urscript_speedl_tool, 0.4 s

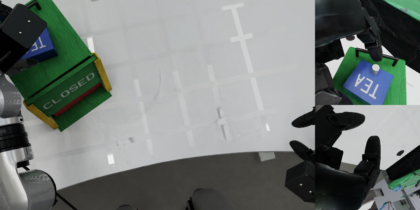R 258 771 132, -58 74 35, 13 -35 93, 25, tips -8 70 129, -5 103 127, -47 46 61. L -231 690 286, 46 87 19, 37 1 -93, 72, tips -4 -41 129, -4 -126 136, -43 -44 60. Camera 951, 0 97 24, 100 0 0

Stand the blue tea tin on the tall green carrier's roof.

speedl(in_tool([0.000, 0.000, 0.000, 0.00, 0.00, 0.00]), a=5) # right
rq_move(172) # right
set_thumb([0.000, 0.000, 0.000]) # right
set_index([0.000, 0.000, 0.000]) # right
set_middle([0.000, 0.000, 0.000]) # right
speedl(in_tool([-0.039, 0.129, -0.063, 0.10, -0.09, -0.02]), a=5) # left
rq_move(43) # left
set_thumb([0.000, 0.000, 0.000]) # left
set_index([0.000, 0.000, 0.000]) # left
set_middle([0.000, 0.000, 0.000]) # left
